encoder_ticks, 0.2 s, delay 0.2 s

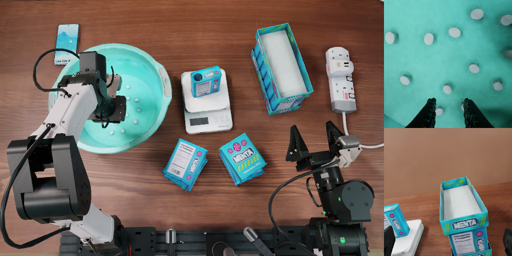R joints 1 2 1 1 -9 13, 244 -220 196, 99 17 -2, 16 -96 -22, 88. L joints 3 103 65 -46 0 7, 334 272 54, 11 0 -99, -5 -100 0, 22. Camera 25 43 903, 30 1 -95, -1 -100 -2
2062,2075,2054,2064,1943,2192,88,2082,3216,2786,1527,2043,2128,22

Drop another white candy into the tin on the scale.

2062,2075,2054,2064,1943,2192,88,2088,3223,2774,1538,2047,2135,22
